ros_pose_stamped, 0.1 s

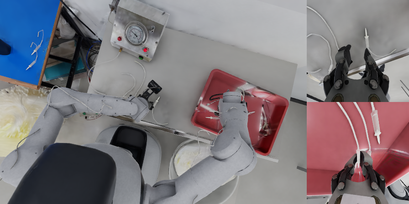R 399 -496 28, -9 -17 -98, -98 -16 12, 8. L 355 -80 78, 27 -14 -95, -46 -89 1, 36. Camera 289 -120 1092, 6 1 -100, 25 -97 0
right_pose: {position: {x: 0.3992, y: -0.4961, z: 0.0284}, orientation: {x: 0.763, y: -0.640, z: 0.018, w: 0.095}}
right_gripper: {position: 0.0081}
left_pose: {position: {x: 0.3547, y: -0.0800, z: 0.0780}, orientation: {x: 0.960, y: -0.232, z: 0.149, w: 0.039}}
left_gripper: {position: 0.0355}

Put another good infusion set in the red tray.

right_pose: {position: {x: 0.3995, y: -0.4961, z: 0.0283}, orientation: {x: 0.763, y: -0.639, z: 0.018, w: 0.095}}
right_gripper: {position: 0.0000}
left_pose: {position: {x: 0.3447, y: -0.1127, z: 0.0556}, orientation: {x: 0.960, y: -0.235, z: 0.146, w: 0.036}}
left_gripper: {position: 0.0364}
